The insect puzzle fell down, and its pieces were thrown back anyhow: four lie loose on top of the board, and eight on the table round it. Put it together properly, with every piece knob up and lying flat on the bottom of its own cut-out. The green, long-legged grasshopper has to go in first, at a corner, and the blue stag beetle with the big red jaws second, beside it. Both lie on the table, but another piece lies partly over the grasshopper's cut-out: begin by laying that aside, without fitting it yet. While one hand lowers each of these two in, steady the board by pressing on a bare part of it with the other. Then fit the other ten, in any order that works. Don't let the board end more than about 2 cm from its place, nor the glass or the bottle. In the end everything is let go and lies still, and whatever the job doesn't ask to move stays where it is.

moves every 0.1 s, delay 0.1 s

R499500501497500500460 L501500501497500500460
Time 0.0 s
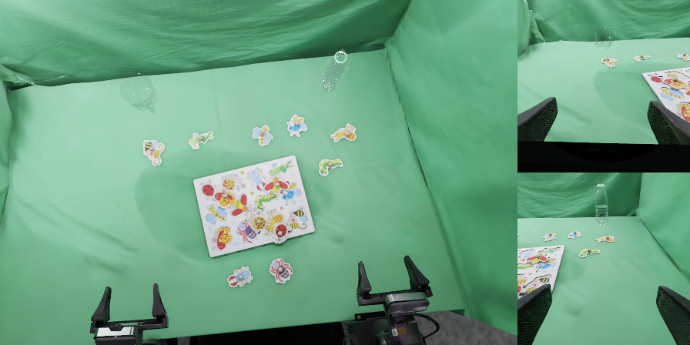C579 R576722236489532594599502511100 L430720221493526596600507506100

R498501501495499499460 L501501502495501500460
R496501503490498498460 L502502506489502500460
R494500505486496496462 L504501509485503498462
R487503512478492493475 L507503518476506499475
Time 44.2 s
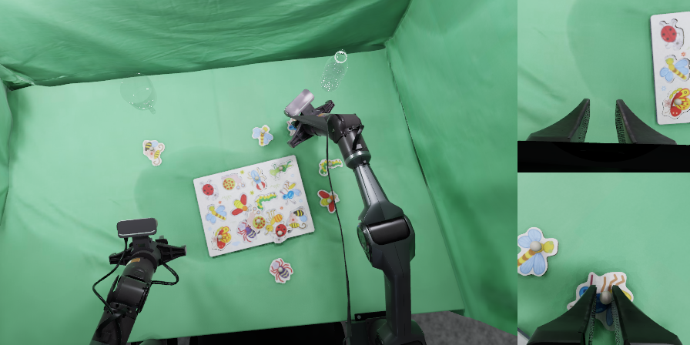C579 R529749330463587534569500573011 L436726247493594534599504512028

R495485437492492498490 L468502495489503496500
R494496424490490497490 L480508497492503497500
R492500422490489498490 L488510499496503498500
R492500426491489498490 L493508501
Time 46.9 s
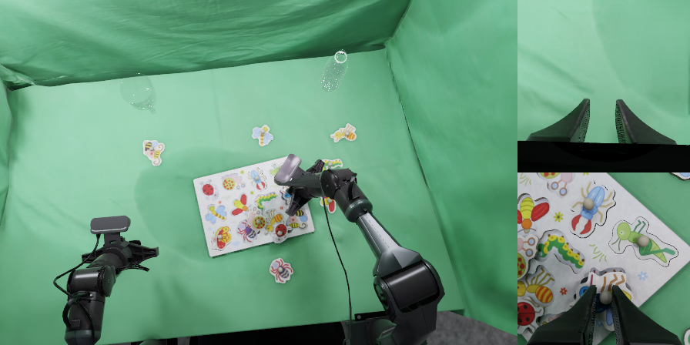C579 R524751283465593508553513584011 L425730245497597524600501509028

L500498502
L500499502
hold
R499501499
R498503498501500500490
R499505498
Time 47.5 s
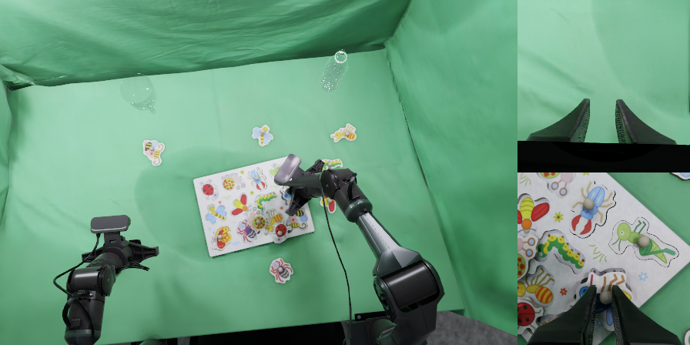C579 R524751283465593509553512584011 L425730245497597524600501509028

R500507498
R500507498
R500507498
R500506498
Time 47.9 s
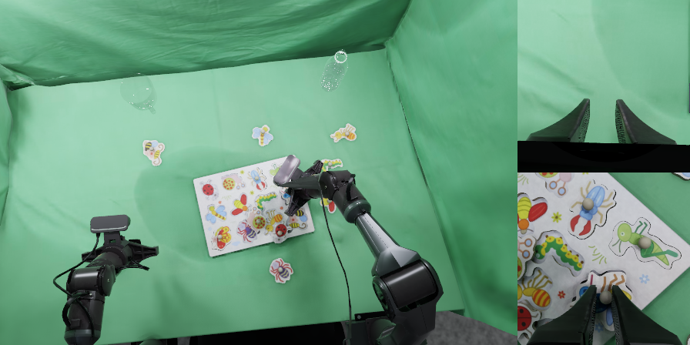C579 R524752283464593509553512584011 L425730246497597524600501509028

R501505498
R501505499502501501490
R501505499505501502490
R501504499507500503490
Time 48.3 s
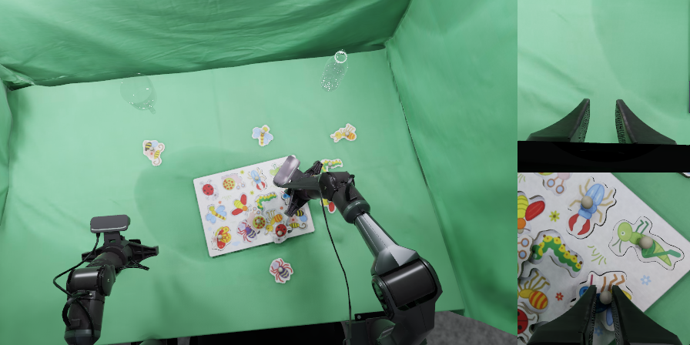C579 R524753283464593511553511584011 L425730246497597524600501509028

R502504499508500503490
R502504499508500503490
R503503499508501503490
R502503499508501503490
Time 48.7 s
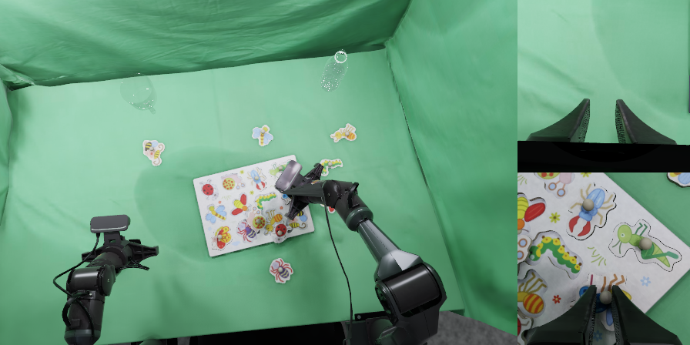C579 R523754283460590519552505585011 L425730246497597524600501509028

R501502499508501503490
R501502499505500501490
hold
hold
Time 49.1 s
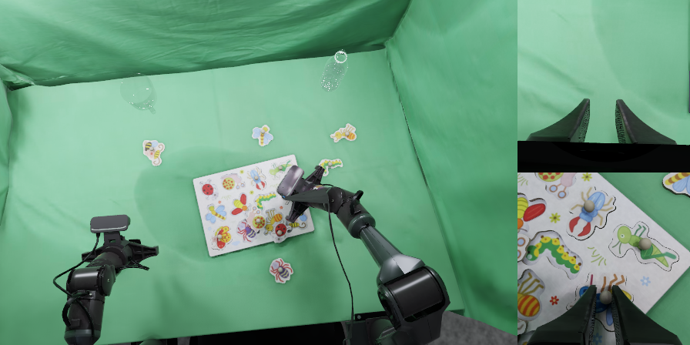C579 R523755283457587526552500585011 L425730246497597524600501509028

R502500498
R502500498
R501500498
R501500498
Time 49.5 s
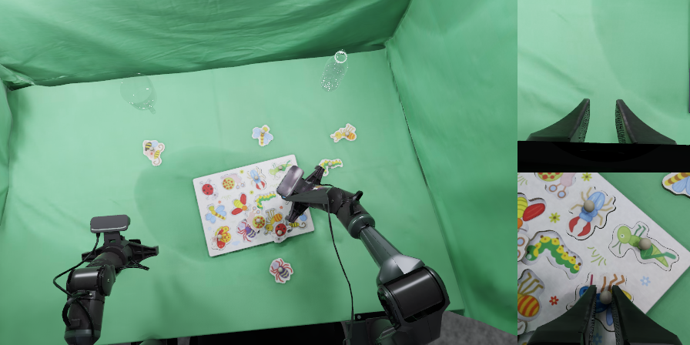C579 R523755283457587526552500585011 L425730246497597524600501509028

R501501498
R501500498
R501500498
R501500498
R501500498
R502500498
R500500500500500500518
R497499502500500500518
R498499502500500500513
R498499502
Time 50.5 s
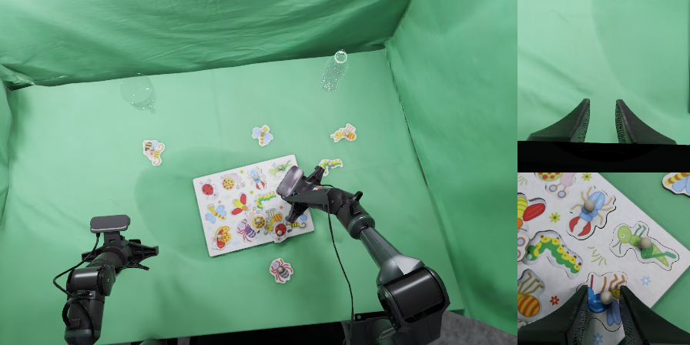C579 R523755283458587526553500585027 L425730246497597524600501509028

R499493503
R499487503
R495476499502495501500
R491466496505490502500
